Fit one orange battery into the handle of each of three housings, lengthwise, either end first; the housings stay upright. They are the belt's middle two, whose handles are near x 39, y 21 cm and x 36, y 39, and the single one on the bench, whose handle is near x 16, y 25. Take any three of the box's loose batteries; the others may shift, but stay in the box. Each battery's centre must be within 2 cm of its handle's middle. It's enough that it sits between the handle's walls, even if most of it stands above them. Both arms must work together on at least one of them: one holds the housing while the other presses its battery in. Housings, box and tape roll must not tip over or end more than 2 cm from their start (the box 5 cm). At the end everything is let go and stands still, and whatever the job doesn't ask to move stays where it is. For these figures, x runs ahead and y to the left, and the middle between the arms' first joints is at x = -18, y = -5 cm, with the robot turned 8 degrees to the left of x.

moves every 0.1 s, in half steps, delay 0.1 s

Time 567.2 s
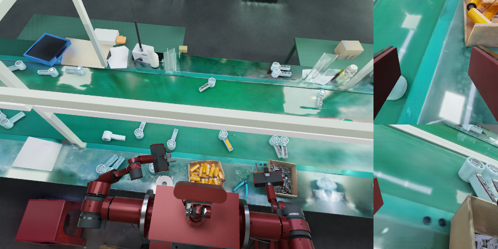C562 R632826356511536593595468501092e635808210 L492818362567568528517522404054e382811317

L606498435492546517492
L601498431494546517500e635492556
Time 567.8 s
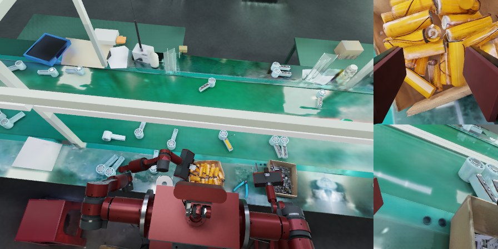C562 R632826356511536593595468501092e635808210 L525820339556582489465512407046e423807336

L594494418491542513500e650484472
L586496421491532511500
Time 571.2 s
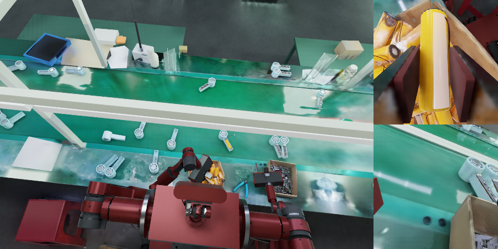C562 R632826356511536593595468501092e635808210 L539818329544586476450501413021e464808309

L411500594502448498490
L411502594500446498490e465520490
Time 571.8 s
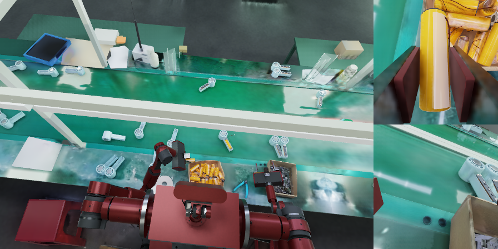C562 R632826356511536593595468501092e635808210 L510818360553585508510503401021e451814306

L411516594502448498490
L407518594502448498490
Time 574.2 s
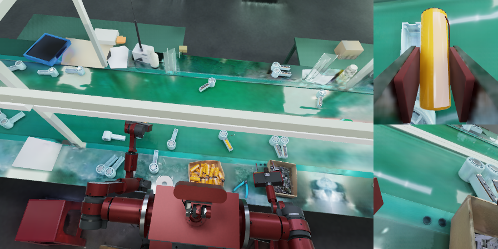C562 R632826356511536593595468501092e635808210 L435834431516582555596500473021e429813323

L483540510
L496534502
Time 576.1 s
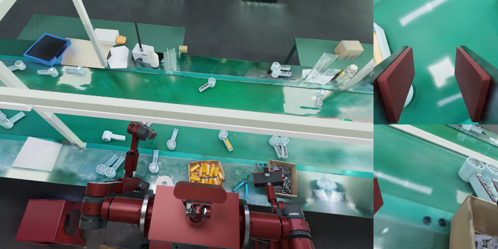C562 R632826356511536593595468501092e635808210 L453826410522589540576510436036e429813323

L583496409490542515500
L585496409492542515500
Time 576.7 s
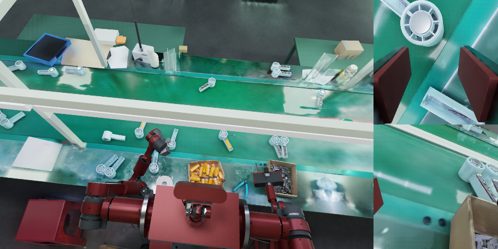C562 R632826356511536593595468501092e635808210 L478825383520596521539512409040e438813322

L587496408491540513500
L585496409493538513500
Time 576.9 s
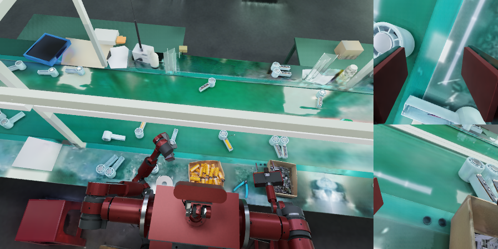C562 R632826356511536593595468501092e635808210 L487825373518597515524510403043e443812321

L585498409493536511500
L585498409493534511500
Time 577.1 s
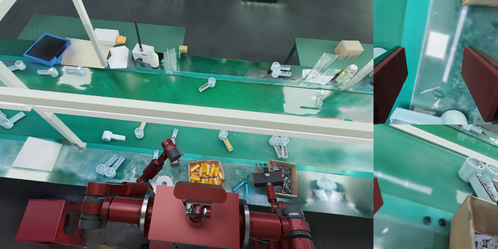C562 R632826356511536593595468501092e635808210 L496824363515598510509508401043e449810319

L583500409493532511500
L585500409493532511500
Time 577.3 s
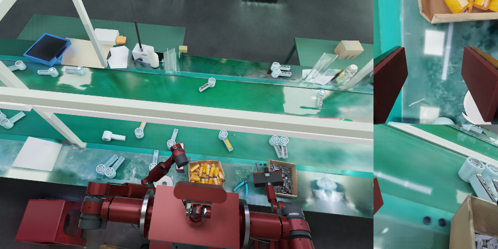C562 R632826356511536593595468501092e635808210 L506825353512599505496506400043e455809317

L576504420495526509500e564484455
L565508431497520506500e555486450
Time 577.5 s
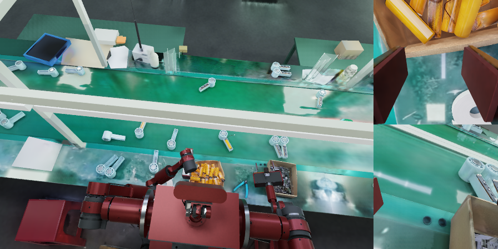C562 R632826356511536593595468501092e635808210 L515825344508600502485503401043e462807313

L547508447496512504500
L529506469498508502500
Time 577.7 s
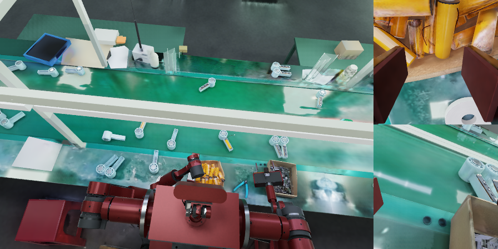C562 R632826356511536593595468501092e635808210 L521826337506600500478501402043e467806309

L515504486
L504502498e507500487
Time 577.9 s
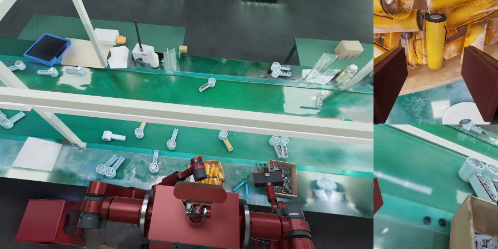C562 R632826356511536593595468501092e635808210 L523827334505600499476501403043e469805307

Le505500487
hold
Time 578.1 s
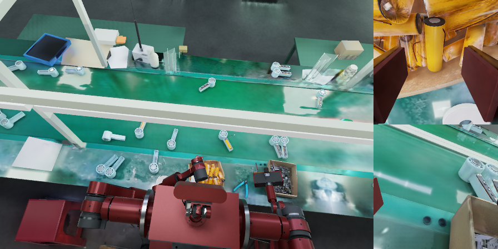C562 R632826356511536593595468501092e635808210 L524827334505600499476501403043e469805306

hold
hold
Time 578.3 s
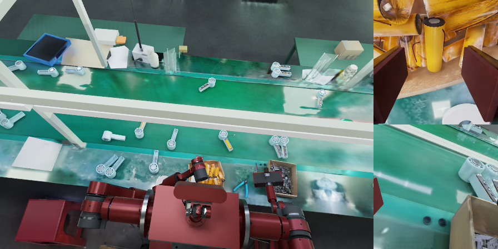C562 R632826356511536593595468501092e635808210 L524827334505600499476501403043e470805306

L498512500500500500494
L496526502500500500494
L496542502500500500492
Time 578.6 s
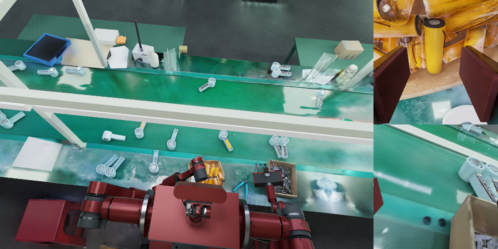C562 R632826356511536593595468501092e635808210 L524828334506600499476501403039e469806305

L496552502500500500493e487518467
L496542500e496514462
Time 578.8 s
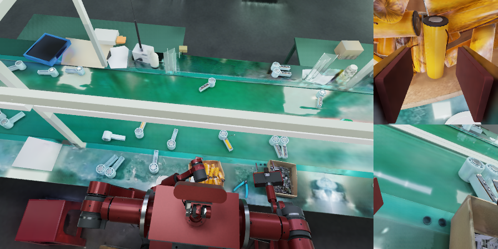C562 R632826356511536593595468501092e635808210 L523833334505600500475501403034e467808304

L498534498
L500524498
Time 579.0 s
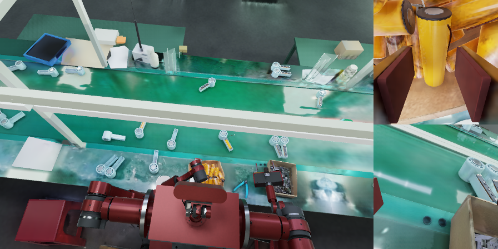C562 R632826356511536593595468501092e635808210 L523837334505600499475501403033e466809300

L500518500
L500510500500500500478e511500471
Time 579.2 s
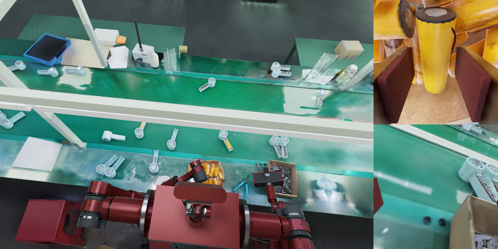C562 R632826356511536593595468501092e635808210 L523840334506600499476501403032e465810299

L498504498500500500479e518498464
L499502494498500500490
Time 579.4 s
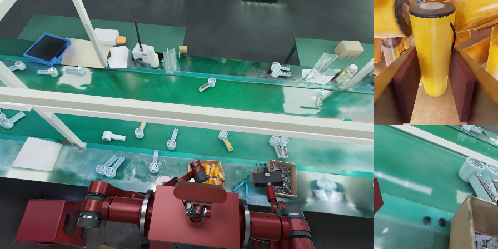C562 R632826356511536593595468501092e635808210 L523841334505600500475501403022e466810297

L500500500500500500490
L500500500500500500490
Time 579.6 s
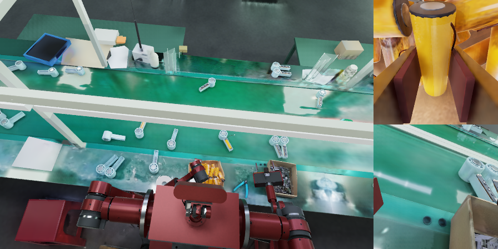C562 R632826356511536593595468501092e635808210 L523841334505600499476501403022e467810295

hold
L502484500500500496490
L502468500499500492490
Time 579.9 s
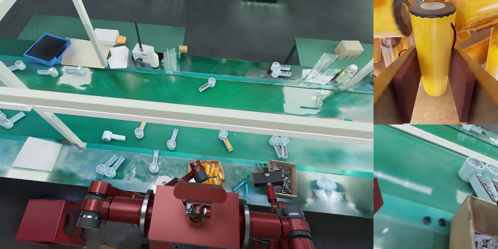C562 R632826356511536593595468501092e635808210 L523840334506600499476501403022e467810295

L506438499496500484490
L508416497494500479490e539476488
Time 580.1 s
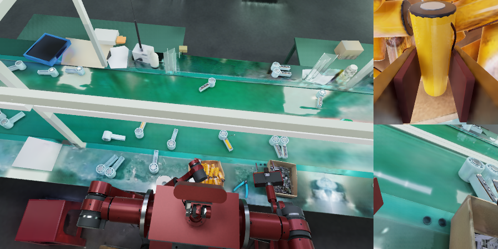C562 R632826356511536593595468501092e635808210 L523836334510600498476501403022e468809295

L506408501494500479490e547470489
L506404503494500477490
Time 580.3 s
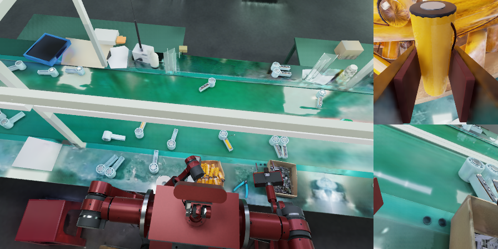C562 R632826356511536593595468501092e635808210 L524826334518598496475501403022e472806294

L500432542496500482490
L492464577497500490490
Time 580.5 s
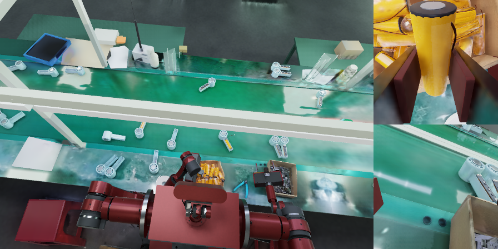C562 R632826356511536593595468501092e635808210 L524816337527596493475500403021e477802297

L485482604
L483492622
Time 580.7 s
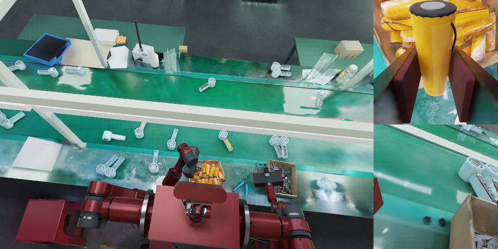C562 R632826356511536593595468501092e635808210 L523814345528596492475500403021e477800303

L480498621500490502490
L480502615498484504490
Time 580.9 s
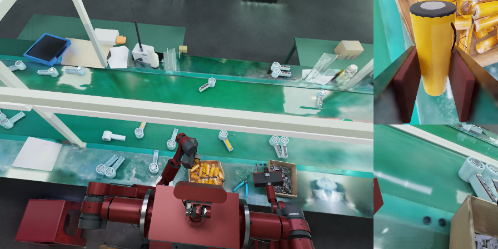C562 R632826356511536593595468501092e635808210 L521814358528596493476500403021e477797312

L482506594497470510490
L482514574494454515490
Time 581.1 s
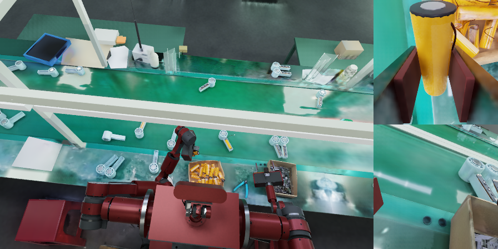C562 R632826356511536593595468501092e635808210 L518815372525597495489497401021e476793319

L482518562492442517490
L484520554490438517490
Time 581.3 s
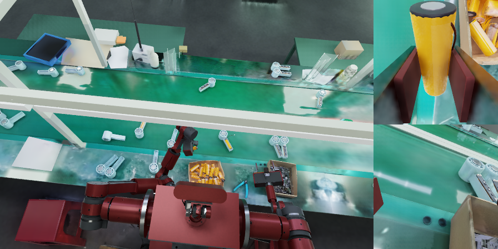C562 R632826356511536593595468501092e635808210 L517817377521598496504495400021e477791322

L485520552490436517490
L483520550490438517490
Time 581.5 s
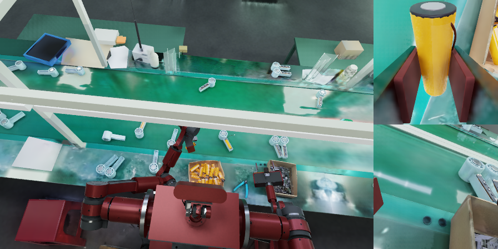C562 R632826356511536593595468501092e635808210 L514820384515599496535491407021e479787325

L483520550490438519490e500466538
L483522550490438519490e497462545
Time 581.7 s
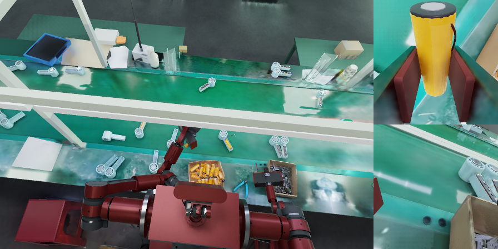C562 R632826356511536593595468501092e635808210 L513822388510599495552490415021e479784327

L483520552490438519490
L483520552490438519490
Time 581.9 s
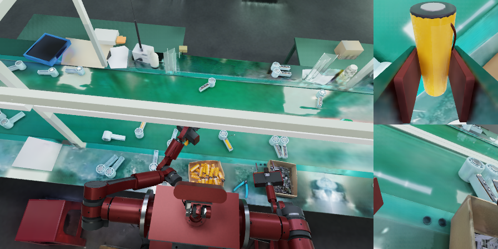C562 R632826356511536593595468501092e635808210 L512824393504600493572492431021e479779332

L485514548492444515490
L486514544494450515490
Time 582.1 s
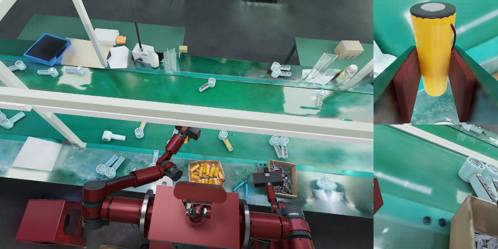C562 R632826356511536593595468501092e635808210 L509827400499599489589496455021e478772339

L489508531495466511490
L492502521497478506490
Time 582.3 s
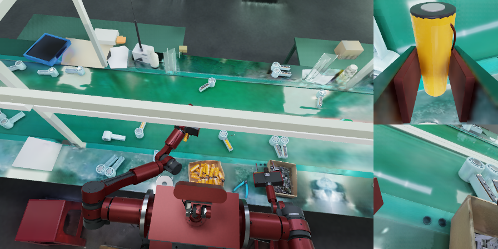C562 R632826356511536593595468501092e635808210 L509828402496599487594499466021e477768343

L497502510498490504490
hold
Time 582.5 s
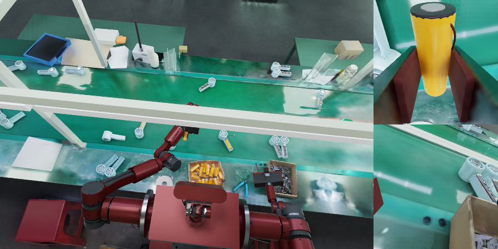C562 R632826356511536593595468501092e635808210 L508828404495599485596501473021e477765345

hold
hold
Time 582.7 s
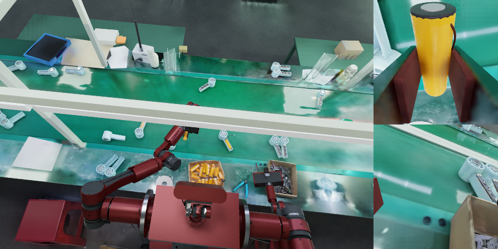C562 R632826356511536593595468501092e635808210 L508828404495599485596501473021e476764346

hold
L488502503
L475506509
L450510519
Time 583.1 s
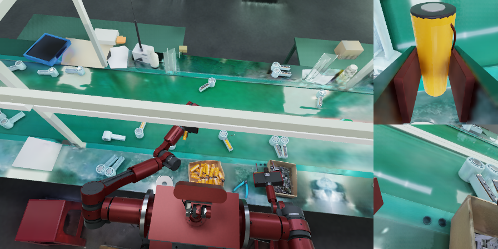C562 R632826356511536593595468501092e635808210 L506829405495599486596501472021e476765346

L430516527
L426520528
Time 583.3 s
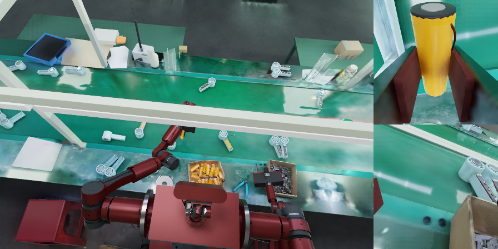C562 R632826356511536593595468501092e635808210 L498830408495599486596501472021e472768347

L430522527
L456532517
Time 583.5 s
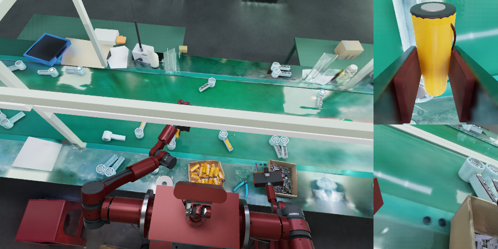C562 R632826356511536593595468501092e635808210 L492832411495599486596501472021e469770349

L477540508
L492534503
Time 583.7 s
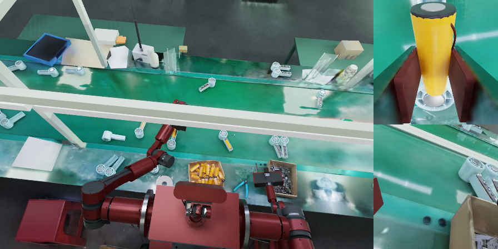C562 R632826356511536593595468501092e635808210 L488835412495599486596501473021e466771350

L498528500
L500524500
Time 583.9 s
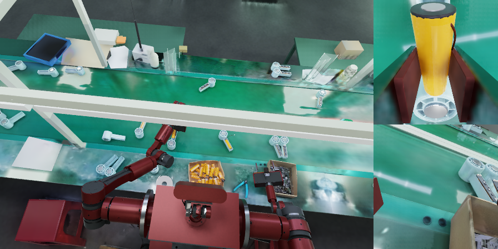C562 R632826356511536593595468501092e635808210 L488839413495599486596501472021e465772350

L500522498
L500512500500500500514
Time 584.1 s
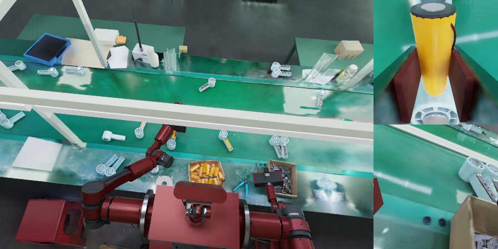C562 R632826356511536593595468501092e635808210 L488842412495599485596500472021e465773350

L500504500500500500511
hold
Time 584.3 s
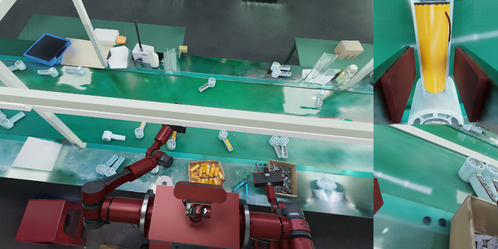C562 R632826356511536593595468501092e635808210 L488843412495599485596500472031e465773349

hold
hold
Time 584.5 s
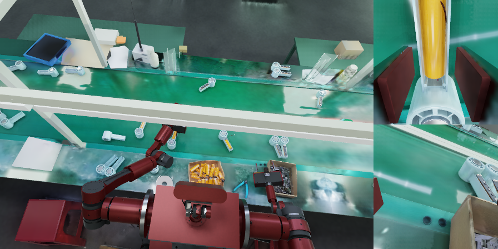C562 R632826356511536593595468501092e635808210 L488843412495599485596500472032e465773349

hold
L502486498
L504470496500502498500
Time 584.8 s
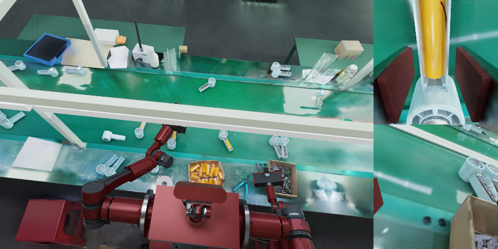C562 R632826356511536593595468501092e635808210 L488843412495599485596500472032e465773349

L508444485502508498500
L514426476504510498500
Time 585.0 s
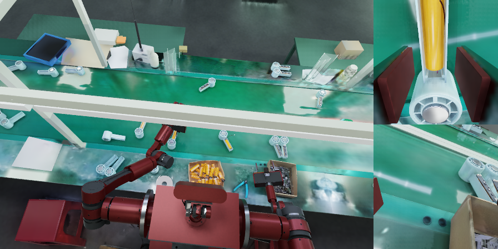C562 R632826356511536593595468501092e635808210 L488838411496599486596500471032e466773348

L533436446511524493509
L548454419517540488509
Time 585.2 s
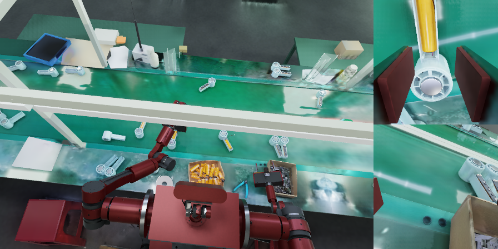C562 R632826356511536593595468501092e635808210 L491828407497600491592500462039e471777342

L558474401515540488506
L561492389513536491500
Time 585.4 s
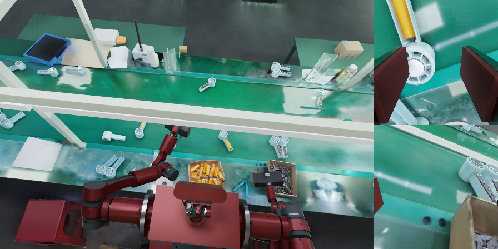C562 R632826356511536593595468501092e635808210 L495825399499600496587498451042e474782334

L565500387511532493500
L564506385509528491500
